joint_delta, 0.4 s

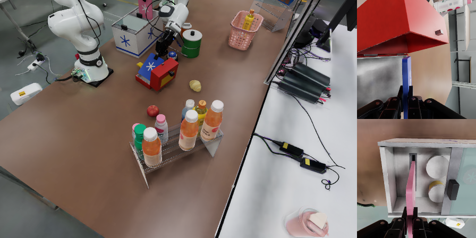R joints -28 -50 86 -109 62 86 43, 17 31 272, -31 -2 -95, 3 -100 1, 9. L joints -39 68 -47 -77 -30 180 -3, 317 -314 130, -7 -84 -54, -11 -53 84, 9. Camera 867 -1152 877, -24 54 -81, 88 47 5

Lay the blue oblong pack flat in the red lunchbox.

R490470498493529497488491 L500492505491499499497491
